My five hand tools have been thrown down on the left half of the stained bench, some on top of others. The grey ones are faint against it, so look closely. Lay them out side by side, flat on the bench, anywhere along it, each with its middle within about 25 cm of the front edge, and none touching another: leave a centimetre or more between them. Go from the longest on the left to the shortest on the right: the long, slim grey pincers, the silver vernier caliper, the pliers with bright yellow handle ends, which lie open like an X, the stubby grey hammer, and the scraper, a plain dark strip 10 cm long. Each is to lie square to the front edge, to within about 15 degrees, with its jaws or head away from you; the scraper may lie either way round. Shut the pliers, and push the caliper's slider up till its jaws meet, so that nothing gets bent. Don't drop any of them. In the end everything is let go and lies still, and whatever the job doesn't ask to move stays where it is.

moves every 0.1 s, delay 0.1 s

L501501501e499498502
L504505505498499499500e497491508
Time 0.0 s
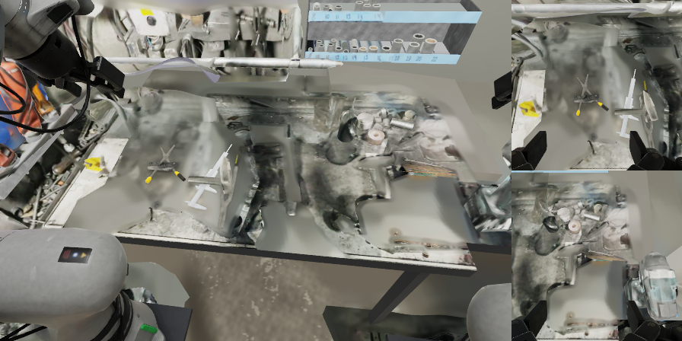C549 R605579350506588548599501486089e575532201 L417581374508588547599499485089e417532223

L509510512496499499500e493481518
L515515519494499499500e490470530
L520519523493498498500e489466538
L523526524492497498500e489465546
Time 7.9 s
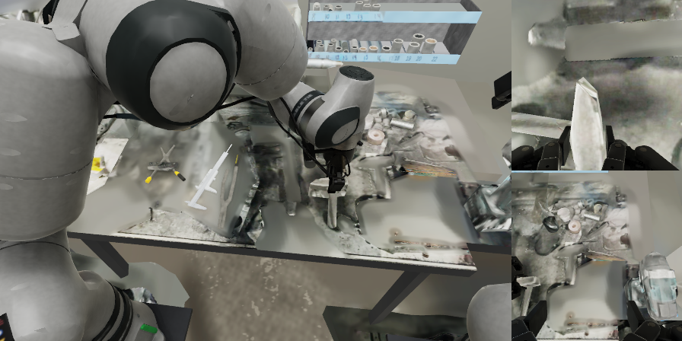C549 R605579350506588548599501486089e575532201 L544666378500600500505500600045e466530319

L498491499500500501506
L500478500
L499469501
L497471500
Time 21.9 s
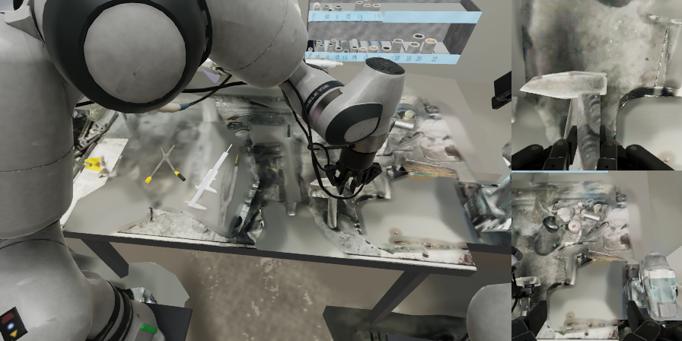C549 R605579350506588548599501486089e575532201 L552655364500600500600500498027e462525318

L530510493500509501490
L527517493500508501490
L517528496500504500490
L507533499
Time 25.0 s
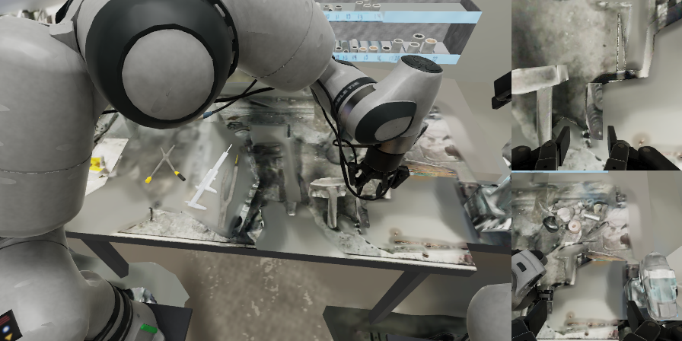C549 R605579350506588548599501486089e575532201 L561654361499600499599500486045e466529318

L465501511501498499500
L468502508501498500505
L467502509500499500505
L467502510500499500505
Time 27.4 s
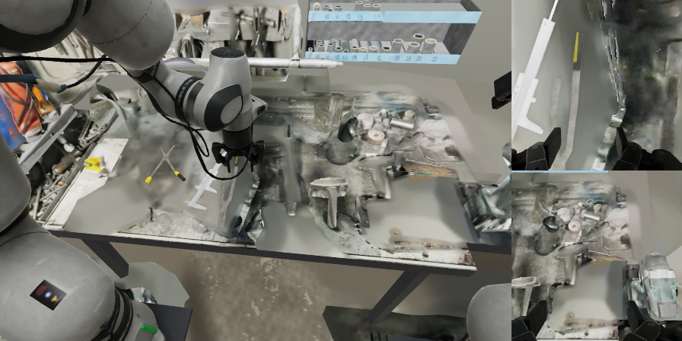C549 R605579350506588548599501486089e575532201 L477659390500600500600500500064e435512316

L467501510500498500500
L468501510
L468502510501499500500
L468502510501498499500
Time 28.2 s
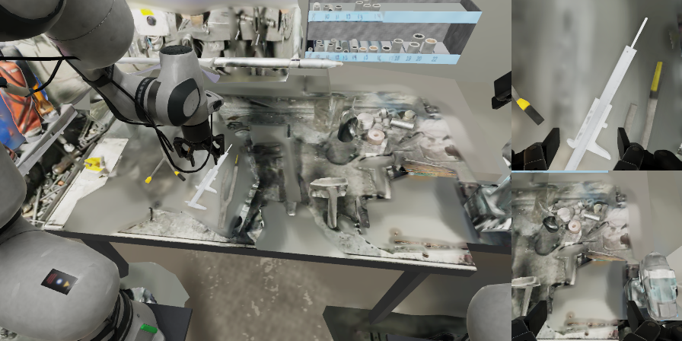C549 R605579350506588548599501486089e575532201 L450660399500600500600500505068e428512318

L467503511
L468503511500499500500
L468502512
L467503512500498500500
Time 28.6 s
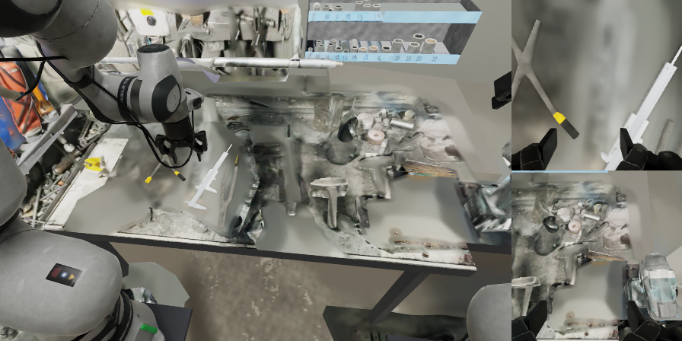C549 R605579350506588548599501486089e575532201 L436661403500600500600500507071e425513321

L469502511
L482502506
L486501505500499500505
L485501505500499500505
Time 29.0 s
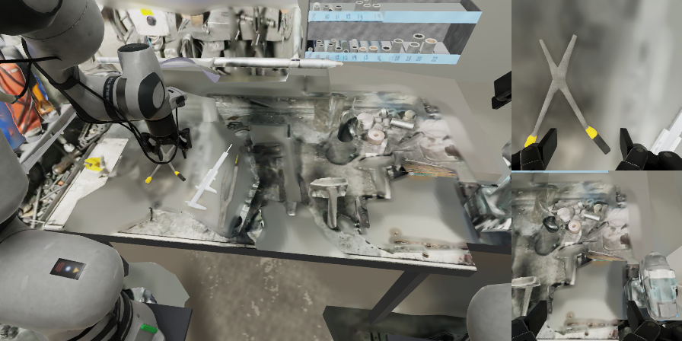C549 R605579350506588548599501486089e575532201 L426662407500600500600500509072e422514323

L480501507
L484501505
L491501504
L493501503
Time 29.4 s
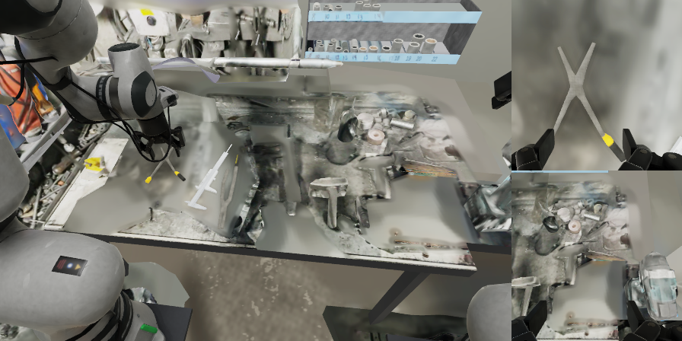C549 R605579350506588548599501486089e575532201 L419662409500600500600500509076e421514325

L492500503
L493500503500499500500
L493500503
L495501502
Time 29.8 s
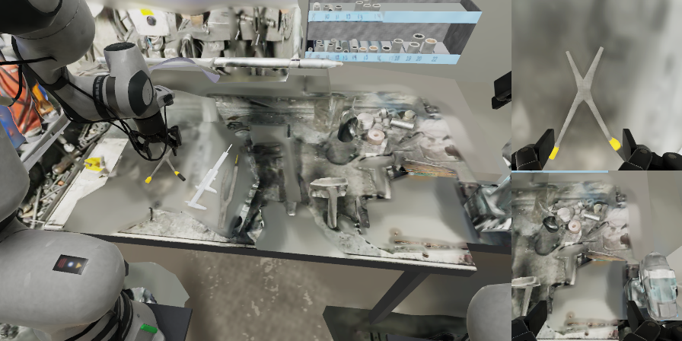C549 R605579350506588548599501486089e575532201 L416663410500600500599500510076e420515326

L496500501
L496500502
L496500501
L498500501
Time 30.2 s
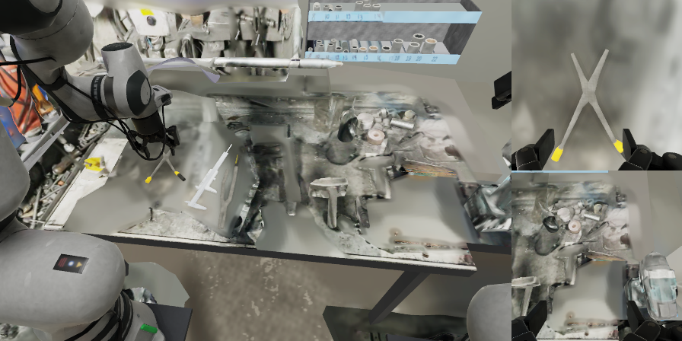C549 R605579350506588548599501486089e575532201 L415663411500600500599500510076e420515326

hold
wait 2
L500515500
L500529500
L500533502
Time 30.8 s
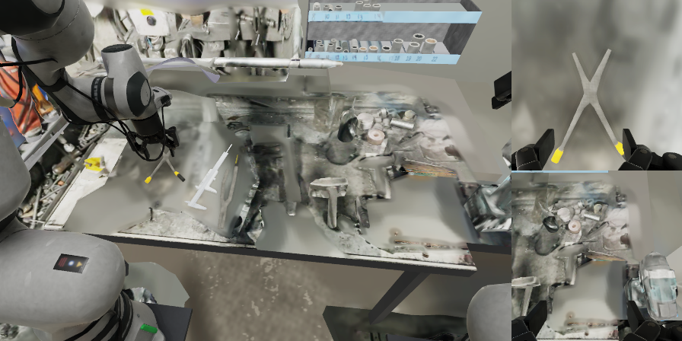C549 R605579350506588548599501486089e575532201 L414666410500600500599500510076e420516328

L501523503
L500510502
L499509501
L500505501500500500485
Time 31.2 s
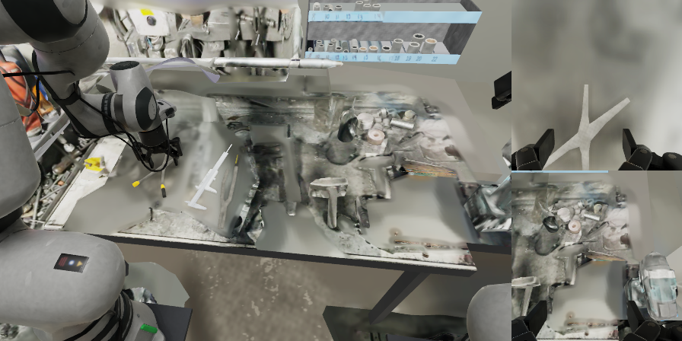C549 R605579350506588548599501486089e575532201 L415675411500600500599500510076e420521334

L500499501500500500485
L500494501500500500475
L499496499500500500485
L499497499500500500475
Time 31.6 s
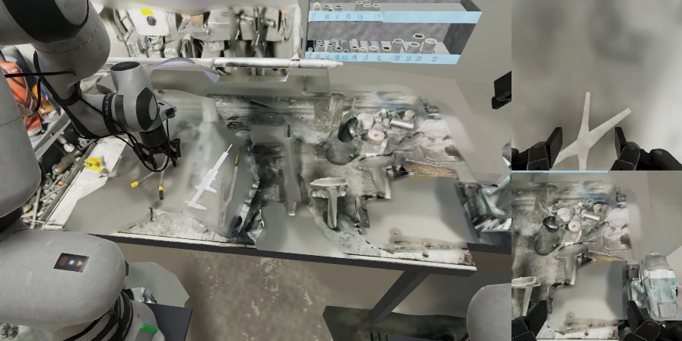C549 R605579350506588548599501486089e575532201 L415675411500600500599500510057e420521335

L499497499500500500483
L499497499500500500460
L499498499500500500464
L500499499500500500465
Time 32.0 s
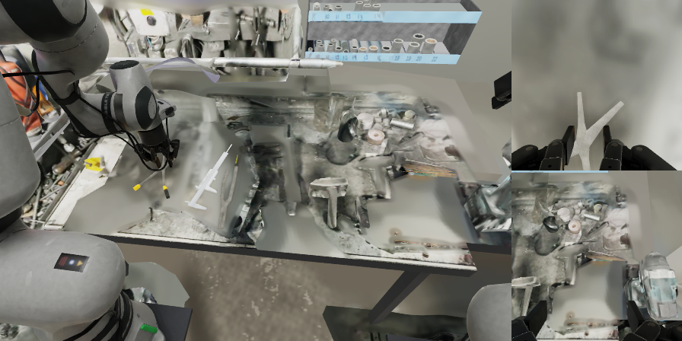C549 R605579350506588548599501486089e575532201 L415674411500600500599500510030e420521334

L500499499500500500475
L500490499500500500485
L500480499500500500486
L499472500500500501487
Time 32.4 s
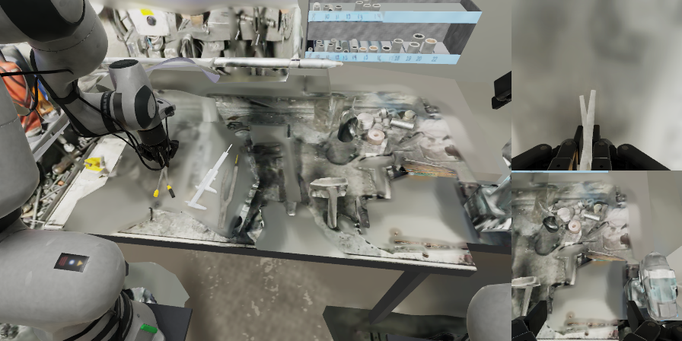C549 R605579350506588548599501486089e575532201 L415672411501600500599499510014e420520333

L499473499500500501487
L500486499
L500497499
L499502500
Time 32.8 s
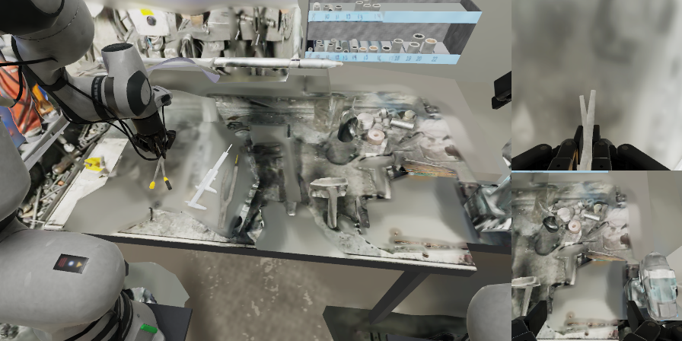C549 R605579350506588548599501486089e575532201 L415663411500600500599500510014e420515327

L499501502
L499499502
hold
hold
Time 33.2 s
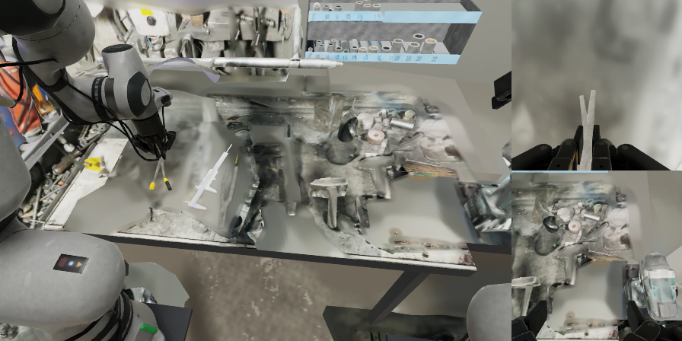C549 R605579350506588548599501486089e575532201 L415664411500600500599500510014e420516328

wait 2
L500511500
L500522500
L501523501
L502515502
L501506501
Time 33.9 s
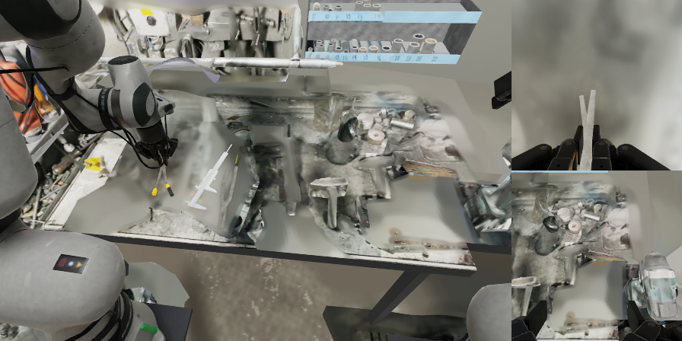C549 R605579350506588548599501486089e575532201 L414671411499600500599501510014e421519332

L500508500
L500507500500500499533
L501503501500500499533
L501499501500500499532
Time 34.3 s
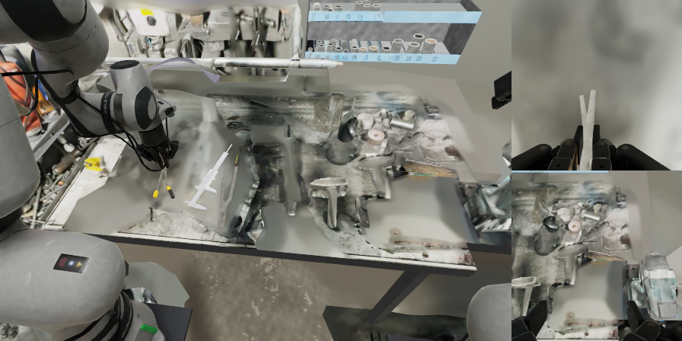C549 R605579350506588548599501486089e575532201 L414674411499600500599501510019e421520334

L501500499500500499523
L503501489500500499513
L504501480
L505499475
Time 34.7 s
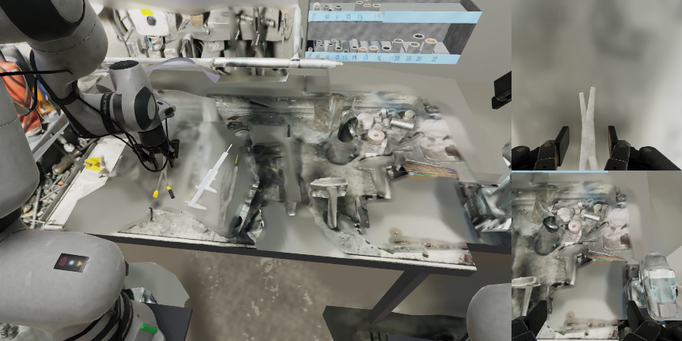C549 R605579350506588548599501486089e575532201 L415674409500600500599500510046e420520333

L504499476
L504500480
L504501483
L503500492500500500460
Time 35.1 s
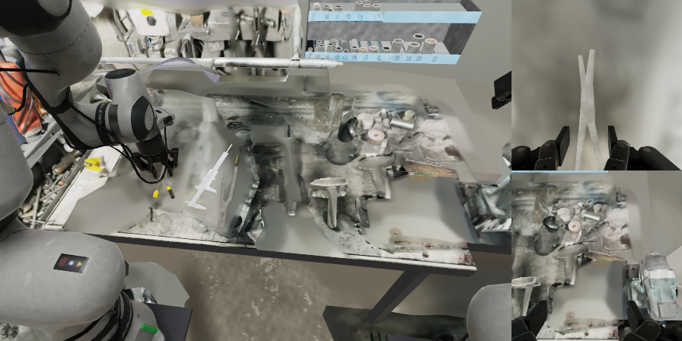C549 R605579350506588548599501486089e575532201 L416674399500600500599500510046e420517329

L501500497500500500460
L500500501500500500460
L500501500500500500467
L500501500500500500477
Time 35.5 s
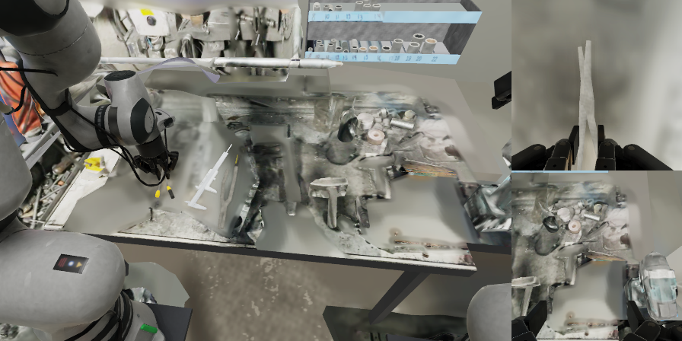C549 R605579350506588548599501486089e575532201 L416674398500600500599500510022e420516328

L500501500500500500479
L500491500500500500479
L500481500500500500479
L500472499
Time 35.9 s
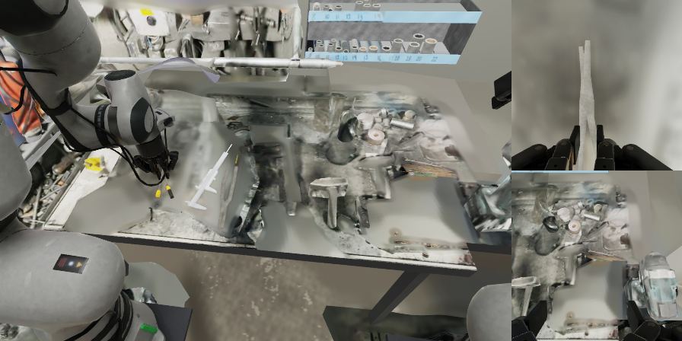C549 R605579350506588548599501486089e575532201 L416672398500600500599500510021e420515326

L500471498
L500485498
L500496499
L500502499
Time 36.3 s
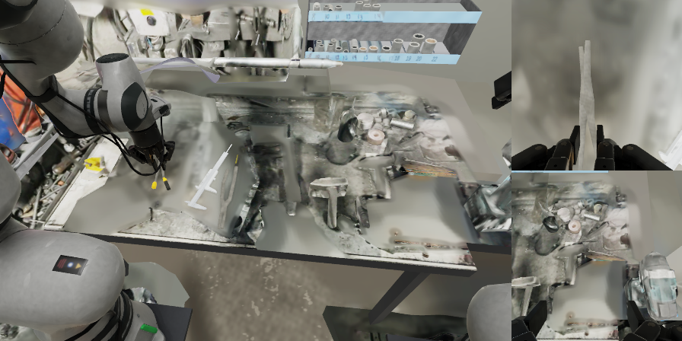C549 R605579350506588548599501486089e575532201 L416663398501600500599499510021e420511319

hold
hold
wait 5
L513500496
L527500491500501500490
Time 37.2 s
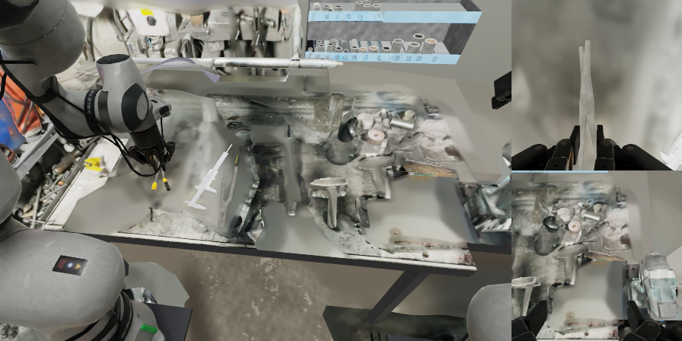C549 R605579350506588548599501486089e575532201 L417664398500600500599500510021e420511319

L536500489500502500490
L533500490500502500490
L530500491
L532500490500502500490
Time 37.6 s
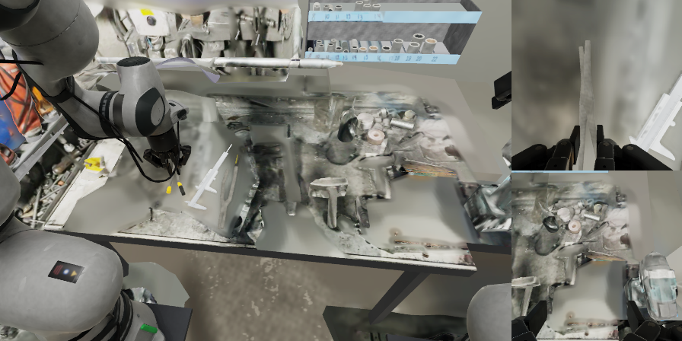C549 R605579350506588548599501486089e575532201 L430664393500600499600500508021e423510317

L533500489
L532500490501502500490
L531500491
L533500490501502500490
